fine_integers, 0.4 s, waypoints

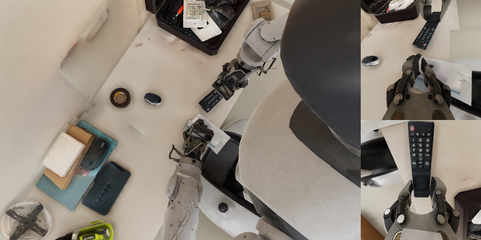R 207 -170 36, 10 36 -93, 96 -26 0, 44. L 219 -6 25, 27 -90 -35, -96 -21 -21, 0. Camera 202 155 954, 9 -14 -99, -85 -52 0
20714,-17018,3566,-22856,-17479,-4453,4385,21937,-642,2537,16036,-14959,13159,0

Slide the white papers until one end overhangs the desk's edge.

20717,-17016,3568,-22854,-17479,-4453,0,20790,-106,1768,16503,-14903,12996,0
